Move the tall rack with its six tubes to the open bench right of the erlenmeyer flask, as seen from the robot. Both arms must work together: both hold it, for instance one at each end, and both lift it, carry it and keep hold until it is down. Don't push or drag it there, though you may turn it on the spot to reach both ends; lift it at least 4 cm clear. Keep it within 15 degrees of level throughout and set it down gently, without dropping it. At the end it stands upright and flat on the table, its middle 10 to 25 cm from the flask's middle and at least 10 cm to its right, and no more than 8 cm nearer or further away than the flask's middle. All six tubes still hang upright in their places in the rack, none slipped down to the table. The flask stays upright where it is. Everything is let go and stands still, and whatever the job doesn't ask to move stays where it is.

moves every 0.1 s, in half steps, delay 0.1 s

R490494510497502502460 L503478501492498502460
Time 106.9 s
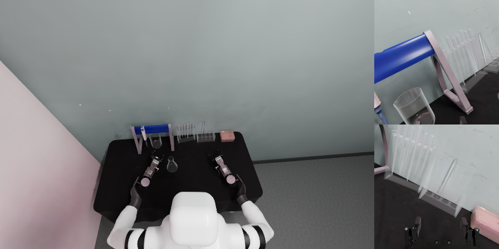C550 R551786420463510592586467538071e600760286 L444784416527510596589536471071e409760277

R480488522493502504460 L506456503483498503460
R468474534490504506460 L520432512482494501461
R466472537487504505480 L531428519481488499480
R467470532491504505492 L536436519486488496491
R468470534491504505500 L545444523489486492500
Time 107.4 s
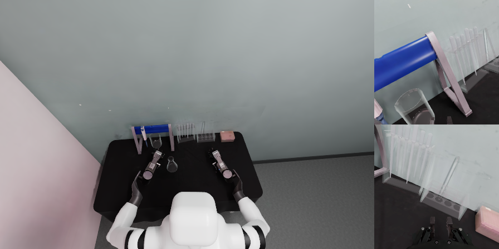C550 R546784426466518592588473538021e596761291 L447774418520526594590532472022e409759281

R464472538488504507500 L552456531485480490500
R469472531492504507500 L550460525492486490500
R470474533491504505500 L554466527494484490500
R466476537487506505500 L556480531491476489500
R470472533491504505500 L558480525494484490500
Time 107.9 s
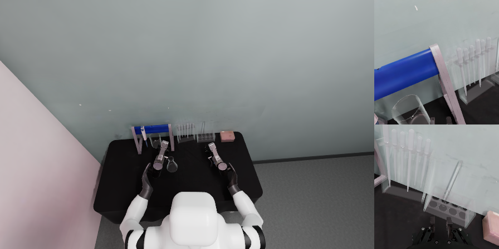C550 R539779434469526591591481537021e590761300 L457767425506535593596523486021e423762292

R468472534491504505500 L556486526496482489500
R467478539485508506500 L554490532495474487500
R470474533492506507500 L555492524496484489500
R470472533492506507500 L551494526496482489500
R470480537488508507500 L552500531498474488500
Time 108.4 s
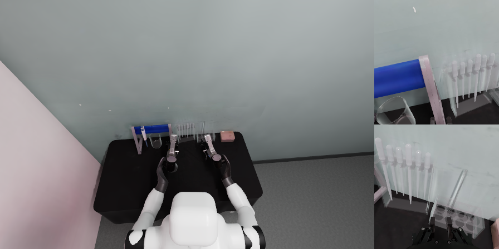C550 R531774442472533590594488533021e581759310 L469764431492539592599514502021e444764302

R470474533492504507500 L555498524498484488500e554478536
R474478528494504506500 L544504521499486489500e531476535
R478486526491506505500 L532502524502482495500
R475484525491506505500 L543506520501486493500
R480486522495504503500 L537504516499488494500
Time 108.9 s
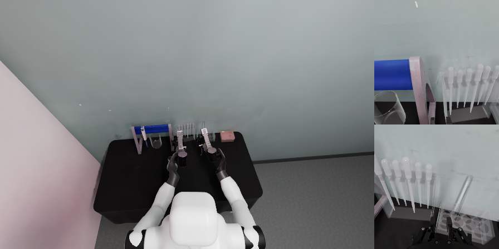C550 R524770449475539588595495529021e572755318 L479766437480541589598505519021e458759309

R487490514 L519502510500492496500e500480525
R490494510497502504500 L517502509500494496500e489482525
R491498509 L508502510501494502500
R490498508497504504500 L512504509502494499500
R491498509 L516504507501494497500
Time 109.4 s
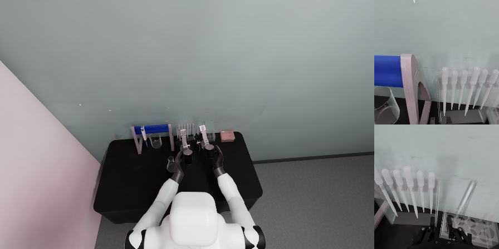C550 R521769452476541588596498527021e568752321 L484767439475542587596502526021e461754314

R489498509e499486514 L513504507e494480522
R491496509498502501500e503486514 L514502508501496497500e489480525
R495496507 L505498509
R496496505 L503498505
hold
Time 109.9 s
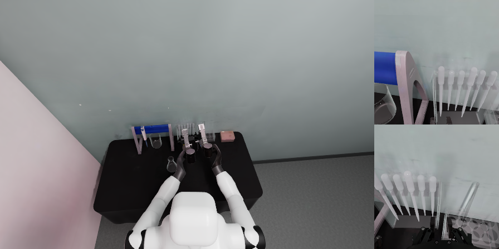C550 R519768454477542588597499526021e566750324 L486769441473543586595500530021e461751318

hold
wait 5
R496512518
R493522536
R490526551
R488526557 Le482490512
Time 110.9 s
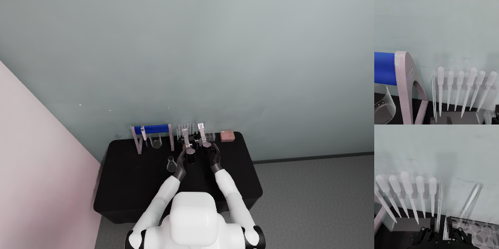C550 R518772459477542588597500526021e563746327 L487768441473542586595500530021e461750318

R488520548500500500495 Le477488515
R491512537 L492496502
R495506524500500500493 L494498501
R497502515 L496500500
R498500508 Le485490511
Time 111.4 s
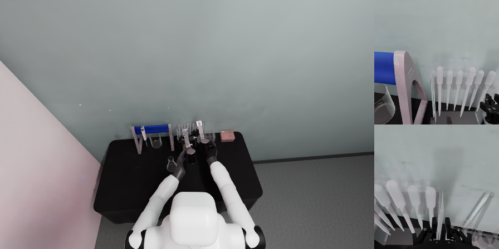C550 R516776468477542588597500526014e554733335 L487768441473543586595500530021e459749320

R498498505 Le482488512
R499498503500500500487 L495494503
R500498500500500500487 L498498501
R500498500500500500494
hold
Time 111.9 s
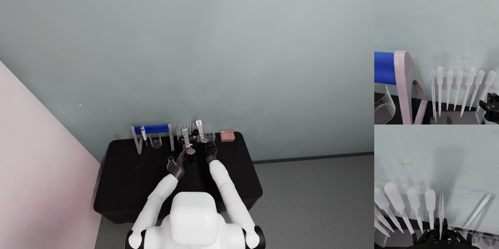C550 R516776469477543588597500525005e552730336 L487768441473543586595500530021e457748321

hold
hold
L487510514500494500500
L476520527500490500500
R503498494500494500496 L477526540500492500500
R508496489500488500496 L479526548
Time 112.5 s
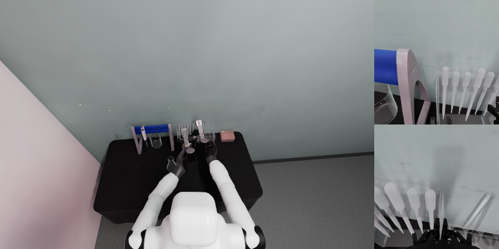C550 R516776469476543587597500526005e553730336 L484771444470542585594500534021e458745323

R510498492502486499496 L482520542500496500495e517454530
R506500499502486499496e526492506 L486512533500498500495e515456526
R501500502503490501496e516486507 L493500524500500504493
R506500503 L498502513
L503500505
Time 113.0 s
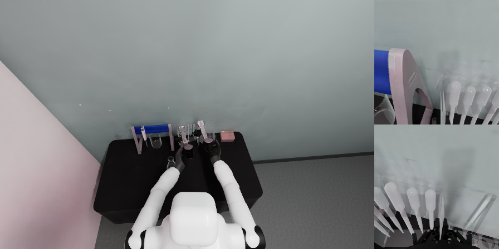C550 R517776468468542585594500535005e559732336 L480776453467542584593500536015e462737328

L504500503
L505500502502502499487
L505498502502502499487
L500500500500500500494
hold
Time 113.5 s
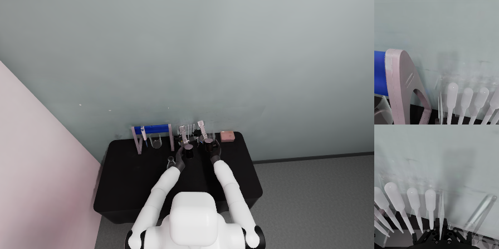C550 R517776468467542585593500536005e559732336 L480776453468542585593500536005e463736328

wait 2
R502490499 L500492500
R502482499 L500482500
R501464497 L499464498
R502452495 L499452494e468494509
R503446489 L500448488e463496507
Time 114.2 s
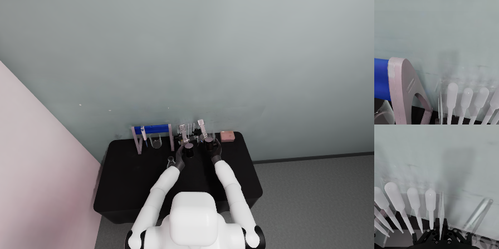C550 R517772467468542585593500536005e562733335 L480771452468543584593500536005e461736329

R506446485 L504444486
R508454477 L506456478
R508466470 L507466471
R505484481 L503484480
R503494494e513498499 L502496495
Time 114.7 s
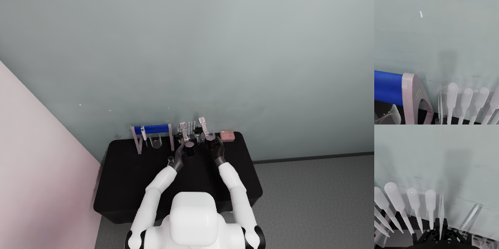C550 R518761462467542585593500536005e569738333 L481760448467542585593500536005e455737329

Re508494502
hold
hold
hold
R505494484499504498496 L499496487500504500497
R507492467499506498496 L502492474500506500497
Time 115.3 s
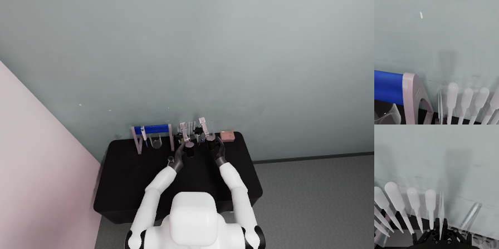C550 R518760461468542585594500535005e571739332 L482760447468542585594500535005e453738329

R509492447500510500496 L504492459500510500497
R515492432499512503496 L508492449500512500497
R509496451499508503496 L505496463500508500497
R511498450500508500496 L506498462500510500497
R515496437500512500496 L508496452498512501497
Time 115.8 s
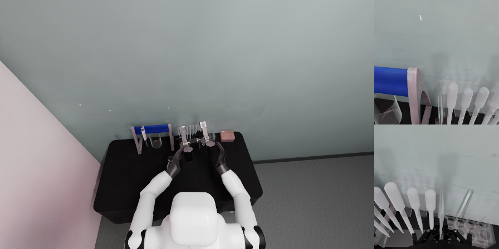C550 R521758449475542587596500527005e576748324 L484757438475542587596499528005e445744324

R517498431499512503496 L511496446498512501497
R518502430499512503496 L512500448500514500497
R522502428500514500496 L515502448500514500497
R520504429498514501496 L515504448500514500497
R520508429498512501496 L515506448499514503497e486534462
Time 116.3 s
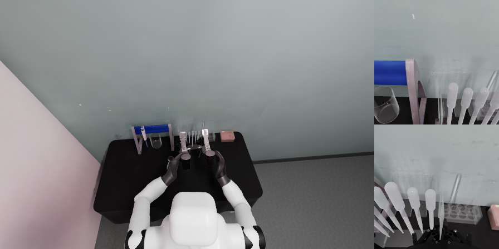C550 R526757432486542590599499516005e577758312 L487756425486542590599499516005e437750318

R520512429498512501496 L515510448499514503497e490536457
R521514431498514501496 L517514449499512498497
R520522434501514502496 L515524453499512498497
R520532434500514500496 L516532455500514500497
R519538439498512501496 L515536457499512503497e488526458
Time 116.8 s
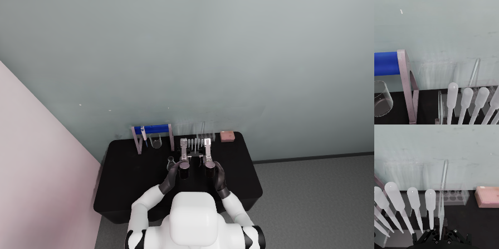C550 R531760416497542591600500504005e576766299 L492759413497542591600499504005e433756310

R512546456498508501496 L508544470499508503497e496528461
R509550475 L504550482
R505546484 L500548488
R503532489 L499530494
R501526493 L496526497
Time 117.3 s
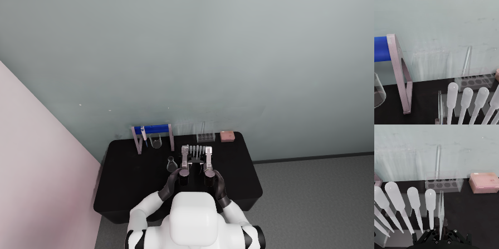C550 R534769408501542591600500499005e578769289 L495769408502542591600500498005e431760303

R498524497500502500496 L496524500500500500497
R498526497 L493526499e504512482
R499522498 L495520498e505512481
R499518498 L496518500
R502512499 L498512501
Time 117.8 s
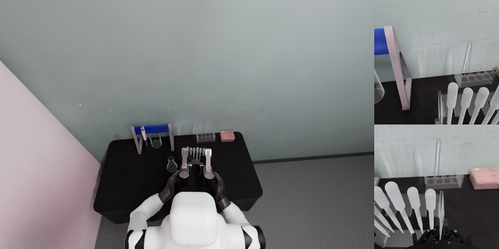C550 R534774407502542591600500498005e579769287 L495774407502542591600500498005e432762301

R502512499 L496510500
R500514500 L496514500
R499514498 L496514500
R499510498 L496510500
R501510497 L496510500e504506491
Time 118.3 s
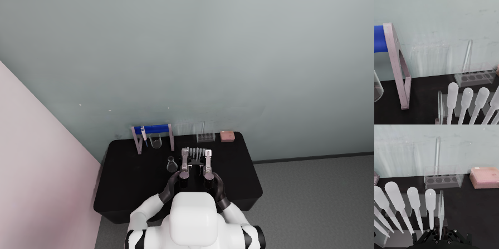C550 R534776408502541591600500498005e579769287 L495776408502542591600499498005e432762300

R501510497 L495510498e504506491
R499510498 L495510498
R498510497 L495510498
R500510496 L495510498
R501510497 L495510498
R499510498 L495510498
R498510497497500499514 L495510498498500501514
R500510496497500499511 L495510498498500501512
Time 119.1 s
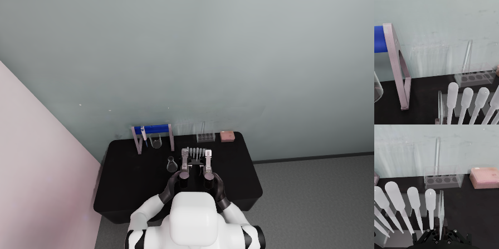C550 R534776408502541591600500498005e579769286 L495776408502542591600499498005e432763299

R498508497497500499509 L496508497498500501509
R496506497
R496506497
R497506499
R497506499
R497498479 L501494481
R496492461 L499488462
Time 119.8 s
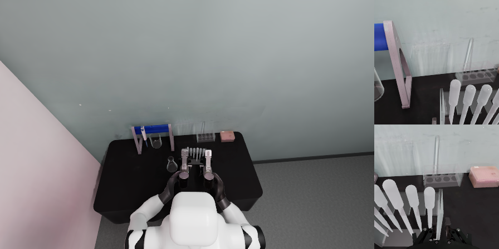C550 R534777407503542591600500497015e579769286 L494777407502542591600500498015e432763298

R494478444498498501507 L500474447500500500507
R494468439498498501507 L501464440500500500507
R493450451499498503505 L504446454500502500505e514516472
R495440466 L501436469e529518477
R497460486 L501456486
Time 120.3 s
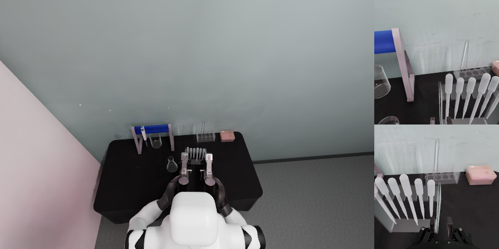C550 R534768396502542591600499498021e580770280 L494768396502543590600501498022e432766293

R495486496 L503484496
R497502499
R496502497
R497502499
R497504499
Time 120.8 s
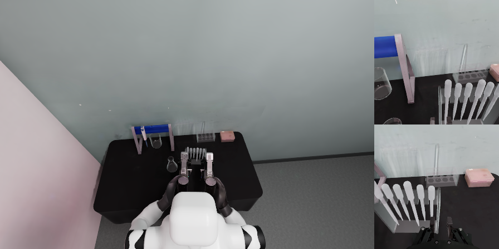C550 R534764395502542591600500498021e578770280 L494764395502543590600500498022e434767292

R497504499
R496504497
R496504497
R497504499
R497504499
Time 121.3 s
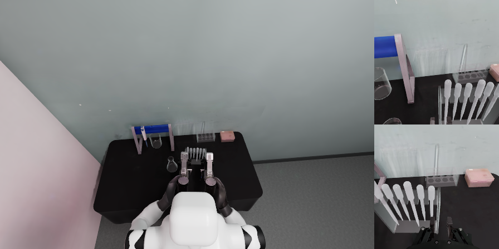C550 R534764395502542591600500498021e578770280 L494764395502543590600500498022e434767292

R496504497
R496504497
R497504499
R497504499
R496504497
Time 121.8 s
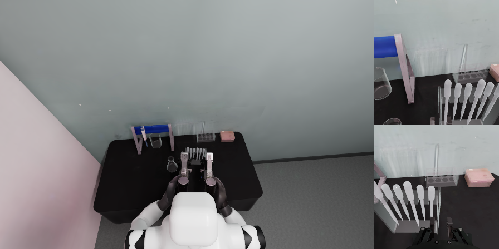C550 R534764395502542591600500498021e578770280 L494764395502542591600500498022e434767292

R496504497
R497504499
R497504499
R496504497
R496504497
R497504499
R497504499
R496504497
R496504497
R497504499
R497504499
R496504497
R496504497
R497504499
R497504499
R496504497
R496504497
R497504499
R497504499
done
